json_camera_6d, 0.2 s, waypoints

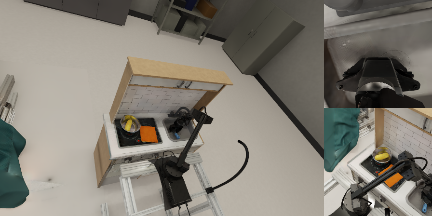R 81 157 1236, -41 61 68, 90 12 42, 49. Camera 916, 41 -61 -68
{"arm": {"position": [0.081, 0.157, 1.236], "rotation": [-0.175, -0.782, 0.598, 0.897, 0.124, 0.424], "gripper": 0.049}}

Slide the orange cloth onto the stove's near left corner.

{"arm": {"position": [0.092, 0.132, 1.202], "rotation": [-0.188, -0.783, 0.593, 0.894, 0.114, 0.433], "gripper": 0.050}}
